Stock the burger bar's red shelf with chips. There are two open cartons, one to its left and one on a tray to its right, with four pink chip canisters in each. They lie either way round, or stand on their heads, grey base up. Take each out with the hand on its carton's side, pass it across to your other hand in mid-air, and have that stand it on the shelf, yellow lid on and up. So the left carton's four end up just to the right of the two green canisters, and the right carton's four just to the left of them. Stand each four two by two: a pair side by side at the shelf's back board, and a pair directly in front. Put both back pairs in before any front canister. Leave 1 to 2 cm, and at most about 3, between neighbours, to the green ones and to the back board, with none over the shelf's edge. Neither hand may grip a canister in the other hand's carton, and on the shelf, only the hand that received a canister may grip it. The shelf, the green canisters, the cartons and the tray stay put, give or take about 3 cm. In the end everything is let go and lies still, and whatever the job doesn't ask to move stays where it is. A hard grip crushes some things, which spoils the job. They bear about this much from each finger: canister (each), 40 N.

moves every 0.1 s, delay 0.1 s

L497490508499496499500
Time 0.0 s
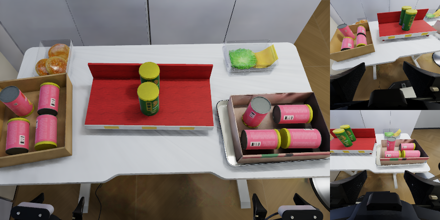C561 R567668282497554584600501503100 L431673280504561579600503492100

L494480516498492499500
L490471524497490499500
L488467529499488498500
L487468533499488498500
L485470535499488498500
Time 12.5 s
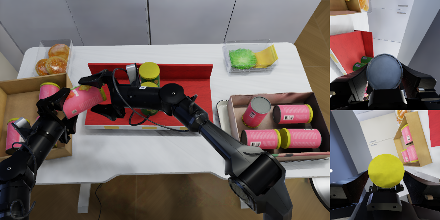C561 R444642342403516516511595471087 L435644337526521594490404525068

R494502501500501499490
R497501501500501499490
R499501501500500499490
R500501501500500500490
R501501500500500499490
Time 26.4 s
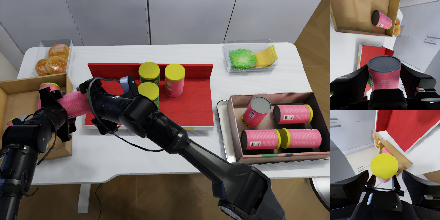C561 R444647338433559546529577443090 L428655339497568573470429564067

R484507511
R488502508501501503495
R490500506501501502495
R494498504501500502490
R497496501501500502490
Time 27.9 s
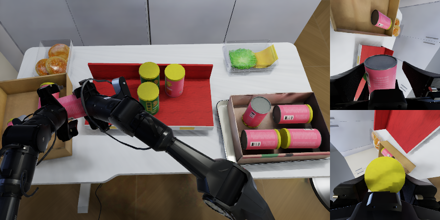C561 R440652340433558546529577444068 L428654339497567574468429563099

R527483503504498497500 L501482475
R536482509507497495500 L501479469497501501500
R542488515508496492500 L505480471497507504500
R543492517508495491500 L510483475498513507500
R542495517508494491500 L515488482499519509500
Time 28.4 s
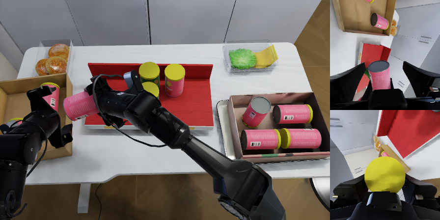C561 R452647343436560547537579451068 L429644330499565576473427563099

R542496516508494490500 L518491486500522510500
R542497515509493490500 L519492490501523510500
R542497514509493490500 L520492491502524511500
R542498514509492490500 L520491492503523511500
R542498513509492490500 L520491492505523511500
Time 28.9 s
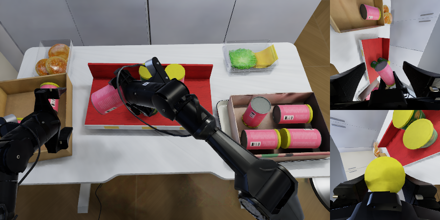C561 R469647349440563549552577464068 L436638327513562577502422562099

R542499512509492489500 L519490493506522511500
R543499511509491489500 L519489493506522511500
R543499510509491489500 L513494494504515508500
R543500509509490489500 L508499495501509504500
R542500509510489489500 L504503496499504502500
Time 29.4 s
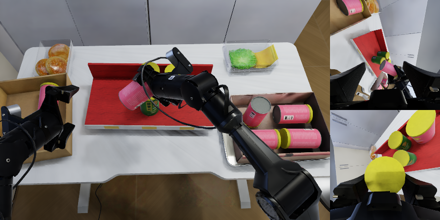C561 R488648354444566549568571482068 L441633326524557579524418552099

R542501508511489489500 L503504497498503501500
R542502508512488488500 L503505497498502501500
R542503508513487488500 L503505497498502501500
R540504509514486487500 L502504497
R539505510514485487500 L501504498
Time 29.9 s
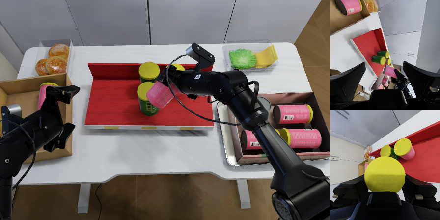C561 R503650358446567551579561503068 L442633326525557578524418552099

R535505511515485487500 L501503498
R533506512515486487500
R529507514515486486500
R527508517515486486500
R525509520516487486500
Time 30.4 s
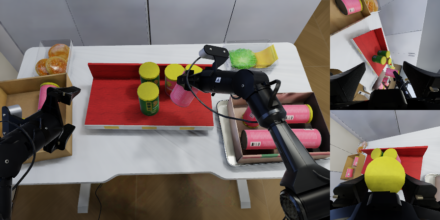C561 R516654362449568553586541531068 L442633325525558578525419552099

R523513523515487486500
R522518524515487485500
R522519525514487485500
R522522526514488485500
R522523527514488485500
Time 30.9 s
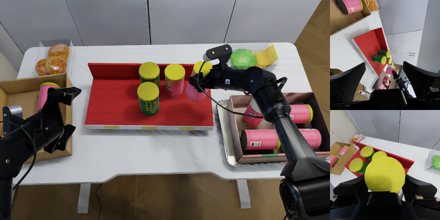C561 R525661370452567556583515554068 L442634325525558577525419553099

R514525525511491489500
R507524521507495493500
R502521517504497496500
R501513512503499498500
R499511509
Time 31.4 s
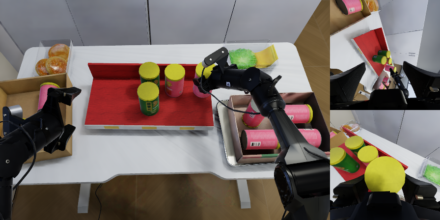C561 R527671377454568558578500562068 L442634325525558577525419553099

R498509508
R498510508
R498510507
R498510506
R498509505
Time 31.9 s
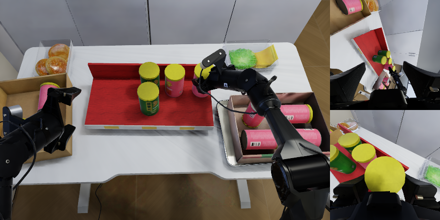C561 R527674379454567559578499562068 L442634325525558577525419553099

R498509505
R498507505
R499505504
R500502503
R500501502
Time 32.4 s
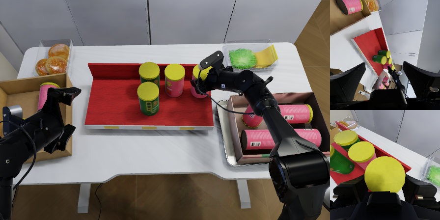C561 R526677380454567559578499562068 L442634325525558577525419553099

R500501502
R500501502
R500501502
hold
hold
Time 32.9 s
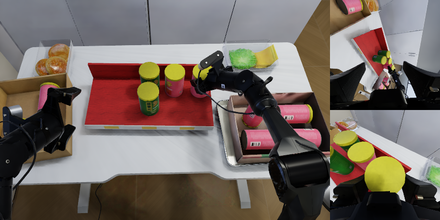C561 R526677381454567559579499562068 L442634325525558577525419553099

hold
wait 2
R497503506
R494507511
R493509511
R494508509
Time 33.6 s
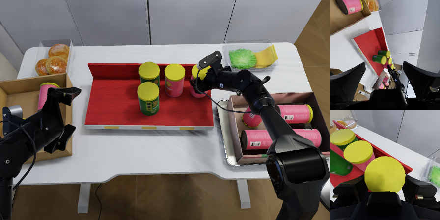C561 R525680383454567558578499562068 L442634325525558577525419553099

R497505505
R498502504
R499501502500500501514
R499501501500500500513
R499501501500500500507
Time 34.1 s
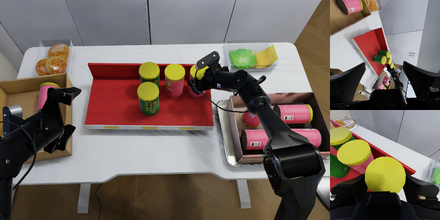C561 R524681384454566559579500561080 L442634325525558577525419553099

hold
R503495495
R507489490
R512481482
R516475476
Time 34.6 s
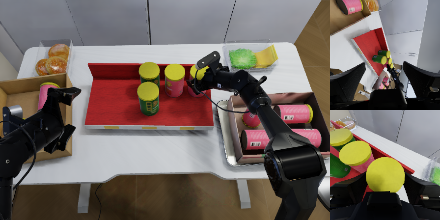C561 R525678383454566560579499561080 L442634325525558577525419553099

R520477471496501500500
R521481468493503500500
R523491465487508500514
R524499463483511499514
R526506464482515499506
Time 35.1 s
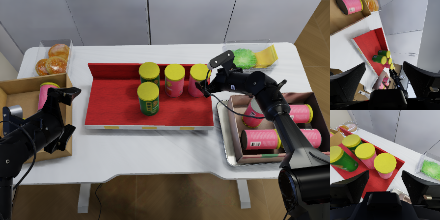C561 R533669372458570558583504555094 L442634325525558577525419553099

R528508465482517499500
R529509468483519498500
R530508469484520498500
R532507470486520497500
R532507471487521496500
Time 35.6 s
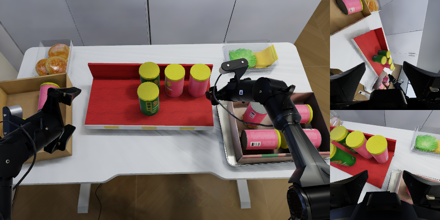C561 R543671361473582551595512530094 L442634325525558577525419553099

R533506472488522496500
R534505473489523496500
R534504473491523496500
R535503474492523495500
R536502475493524495500
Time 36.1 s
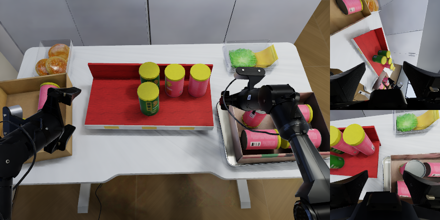C561 R556672351493588546599510496094 L442634325525558577525419553099

R537501476494524494500
R527501482496517496500
R525501484497516496500
R525502485498515496500
R525502484498515496500
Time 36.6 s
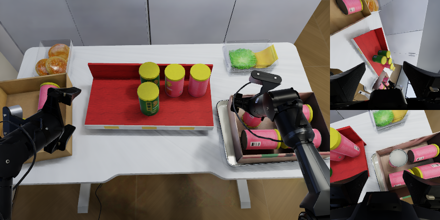C561 R564671347506589544597506475094 L442634325525558577525419553099

R520501487498511496500
R515505492497507497500
R512508496497504497500
R511510498498503498500
R510512499498503498500
